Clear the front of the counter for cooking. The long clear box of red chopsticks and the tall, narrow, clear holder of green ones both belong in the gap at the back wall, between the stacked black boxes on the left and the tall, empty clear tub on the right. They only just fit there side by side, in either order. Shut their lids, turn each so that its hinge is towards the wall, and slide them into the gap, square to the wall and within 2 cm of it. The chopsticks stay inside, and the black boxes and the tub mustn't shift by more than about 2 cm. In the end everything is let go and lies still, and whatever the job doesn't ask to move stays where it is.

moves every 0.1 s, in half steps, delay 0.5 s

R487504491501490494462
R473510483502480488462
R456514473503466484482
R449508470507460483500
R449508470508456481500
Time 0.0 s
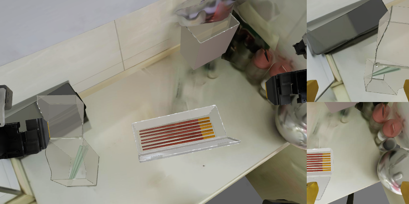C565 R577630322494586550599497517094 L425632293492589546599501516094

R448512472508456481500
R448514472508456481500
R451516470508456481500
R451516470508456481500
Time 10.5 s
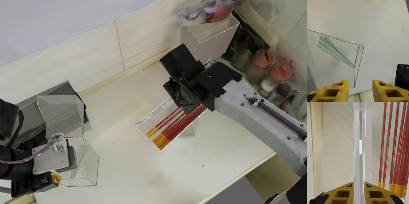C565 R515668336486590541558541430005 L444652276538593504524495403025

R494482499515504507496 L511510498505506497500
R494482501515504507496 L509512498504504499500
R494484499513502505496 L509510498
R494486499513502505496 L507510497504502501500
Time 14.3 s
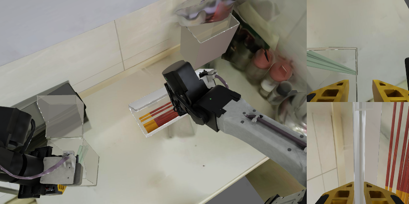C565 R513670342482575563538565434005 L446660274539592500503498400025

R484550560511500504496
R485548556510500502496
R484546554508500502496
R487538548506500501496
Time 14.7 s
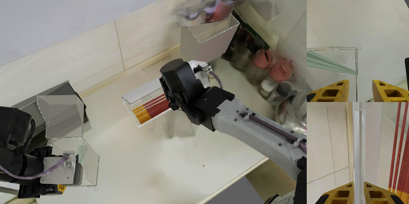C565 R508670348477567570535573441005 L446660274539592500503498400025

R487526546506500501496
R487518544507500503496
R487514548507500503496
R492512539
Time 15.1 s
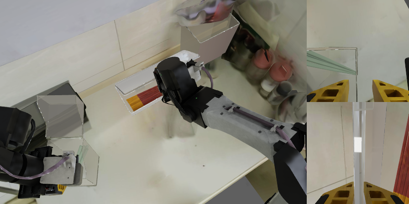C565 R503672357473558577530581450005 L446660274539592500503498400025

R496510532
R499506526502500500514
R499506526502500500512
R499508524500500500509
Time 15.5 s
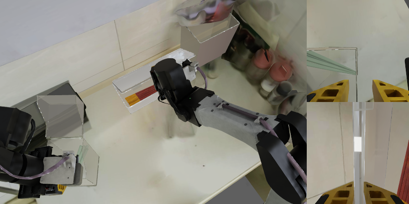C565 R501676361472554579528584453005 L446660274539592500503498400025

R502516521
R502516521
R502516521
R502516519
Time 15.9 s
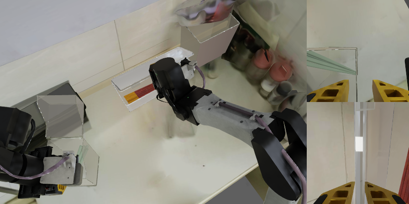C565 R500676363471552580527585454012 L446660274539592500503498400025

R501516518
R511510494496498497500
R520502469494496497500
R530494451494496497500
R531484445
R524496452498498502500
R515516454497498504500
R511550451
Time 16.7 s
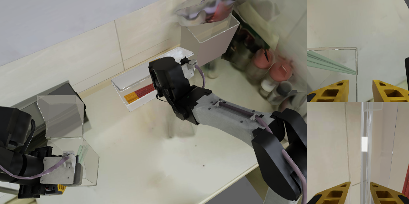C565 R500676363472552581527585455016 L446660274539592500503498400025

R514570448494498501500
R515588456493498497500
R513596466491496496500
R508588477489496494500
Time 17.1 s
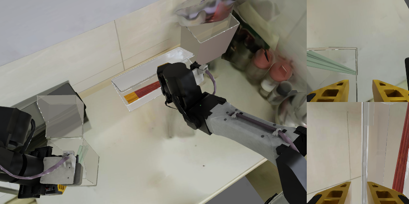C565 R506671356472551582526586456016 L446660274539592500503498400025

R503606486485496493500 L505524505498500508500
R499622494485496491500 L508550512497500514500
R500606492485496491500 L503544507495498515500
R495588507487496493500 L498552500492496519500
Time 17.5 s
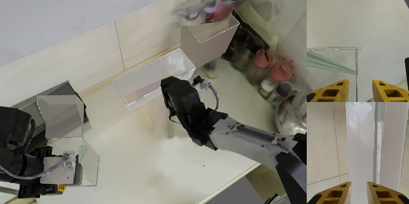C565 R509678349471549582525587457016 L446660274539592500503498400025

R484564531492496498500 L500562502494496521500
R473554544492494498500 L500574500492496523500
R466540550493492497500 L498572500490496522500
R467524553494492499500 L494550501490496519476
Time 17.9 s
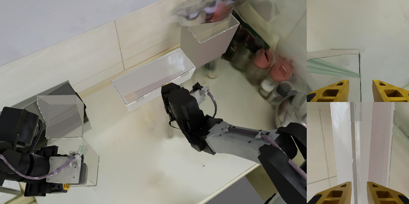C565 R509688348472550582525586457016 L447664276537593501502500400024

R470524551494494499500 L492530500493496513476
R475526544494494499500 L491514502496496509493
R478530541492494498500 L490514498494498509500
R488530528493494497500 L490514498494498509500
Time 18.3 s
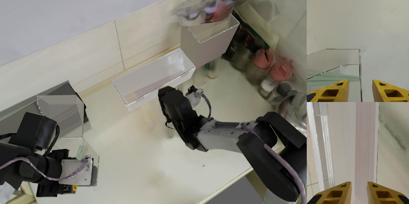C565 R506695352472552581527585455016 L449673276530595500502500400024

R489524524496494501500 L490514498494498509500
R498502498499494504500 L498490508494496509499
R509490473501494504500 L507466518494494509499
R510488469501496504500 L508464522497494507499
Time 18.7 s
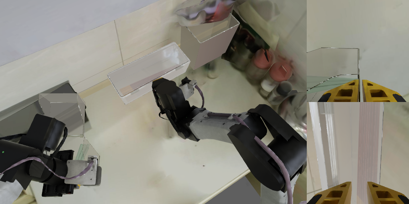C565 R502695358472552581527585455016 L449676276527596499502499400002

R514488472500490502484 L524466545505488505499
R512494482500486500484 L541468563512484502499
R512504482496482497500 L543472563510482502499
R503500484499472496500 L550478569510476502499
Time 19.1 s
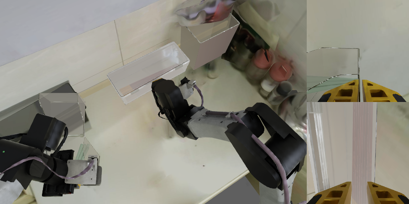C565 R502696358473553580528584454016 L450675276527596498503497400002

R498492487501466496500 L553484571507470503499
R496492489501464494500 L556486570506468503499
R492490488503458493500 L555488572506464503499
R490490486505454493500 L559488574506462503499
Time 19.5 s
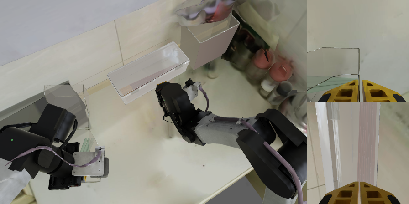C565 R505692355471550581528586457000 L454672280525597497507495400002

R490492486505456493500 L555486574507464503499
R484484489507454493500 L555486574507462503499
R480478490509450494500 L555486576507460503499
R481480492507456495500 L548486568507466503499
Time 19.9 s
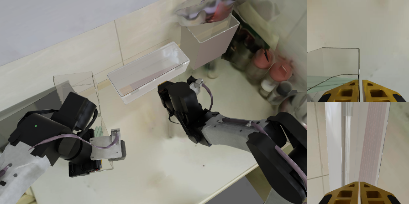C565 R505688353462549579534586463000 L463672288525597501519496402002

R478472496511452496500 L541492561507468503499
R476462499515450497500 L536494558507472503499
R477460504514456501500 L527494550509478504499
R478466500514456501500 L517504538509484504499
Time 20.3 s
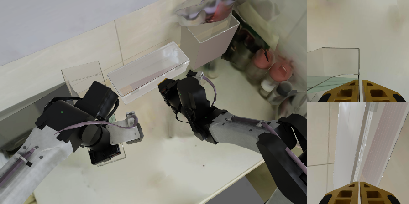C565 R504684353450546573542587474000 L473672297524597505535496406002

R478476496512456500500 L508510530509488504499
R481482494511456498500 L503514525507492503499
R484486497508466500500 L499516516505494507499
R483486495508462500500 L494518511502496509499
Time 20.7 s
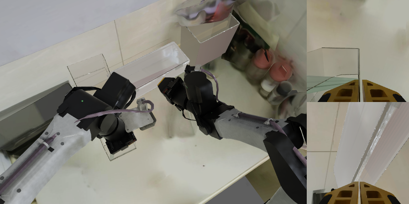C565 R503682352439545565549586486000 L480672304523597507548495412002

R483486495510458500500 L494514511502498509499
R484486497510460500500 L496510511503498507499
R485488495510464502500 L496510511503498507499
R487494493508466502500 L496510511503498507499
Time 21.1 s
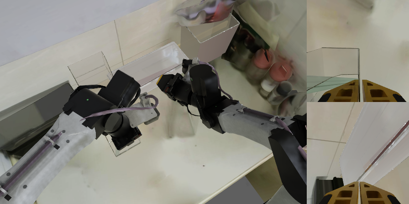C565 R502678352430543557552586499000 L483673307524596511552496415002

R489496494508470502500 L496510511503500507499
R492500498504476501500 L496510511502500509499
R494508499502482502500 L496508511503500507499
R496510501500486502500 L496504509505500505499
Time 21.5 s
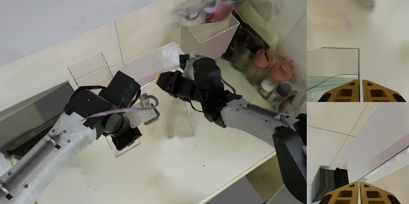C565 R500675352423541549552584511000 L482674307524596511553496415002

R497510504498490502500 L496500509505500505499
R497512504495490503500 L497500507505500505499
R499512506495492503500 L497500507503500505499
R499512506495492503500 L497500507
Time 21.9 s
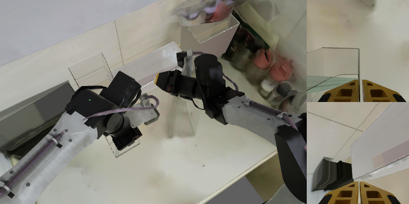C565 R499673350419540543551583520000 L482675307523597510553496415002

R499512506495492503500 L497500507
R499512506495492503500 L497500507503500505499
R499512506495492503500 L497500507503500505499
R499512506495492503500 L497500506
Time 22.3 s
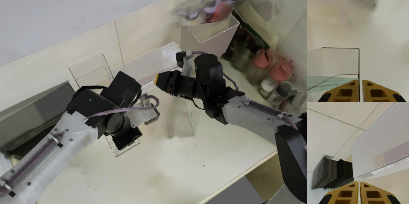C565 R499673350418539542551583522000 L482675307523597511553497416002

R499512506496492501500 L499500506
R499512504496494501500 L499500506
R498508500498494502500 L499500506
R498506500 L499500506
R498506500 L499500506
R498506502 L499498506
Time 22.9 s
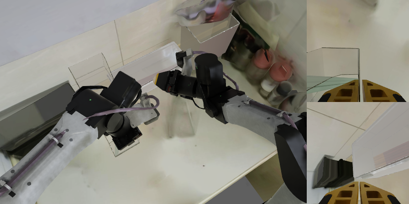C565 R499673350418539541550584522000 L482675307522597511554497416002

R498506502 L501496504
R498506502 L501496504
R498506502 L501496504
R498506502 L501496504
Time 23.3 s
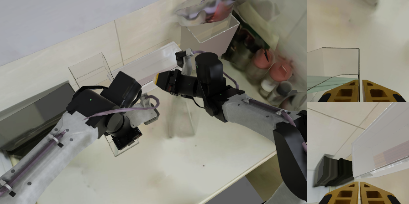C565 R499673350417539539550584522000 L482675307522597511554498416002

R500506502 L501496504
L501496504
L501496504
L501496504
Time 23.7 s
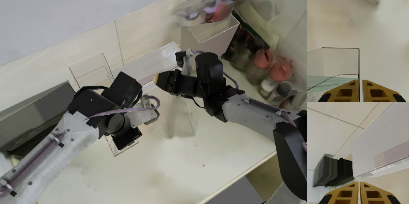C565 R499673350417539539549584522000 L482675307521597511554498416002

L501496504
L502496502
L502496502
L500496502
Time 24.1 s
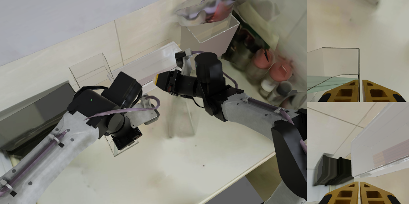C565 R499674351416539538549584522000 L482675307521597511554498416002

L500496500
L507492497503500494499
L513486496504500489499
R487490495506488501500 L513488494504500489525
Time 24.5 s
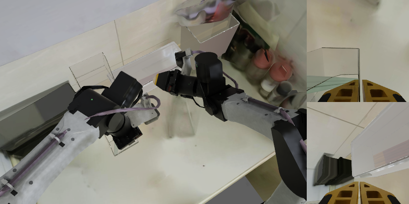C565 R499674351416539538549584522000 L482675308521597512554499416002

R473482493512478502500 L508488491502500490525
R462478487518464503500 L503490484499500494516
R453480479520456504500 L501492482499500494500
R448482472522450504500 L496464481510500502500
R445482467524448505500 L488438479519500510500
R446480465526446505500 L482416476530498516500
R446480463527446507500 L481404482537496517500
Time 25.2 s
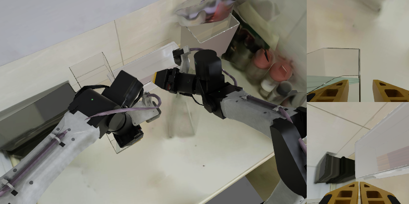C565 R496672351414536535547584528000 L483675310522596514553500415025

R443480458529446510500 L483408482538494515500
R442482454528444512500 L481418480534492515500
R444484453528446514500 L487444491526482505526
R446482453530446516500 L495464503519472498526
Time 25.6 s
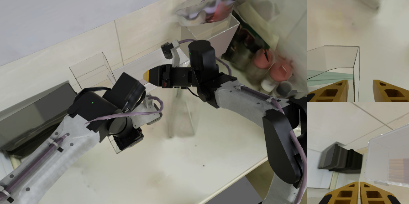C565 R490669351407532519537581546000 L483672307519597518552506415026

R446486455524456515500 L499490506512458492513
R445490457522464514500 L504506503510452490500
R431504458513478507500 L506514499511448488500
R417514464506488501500 L505524495510446490500
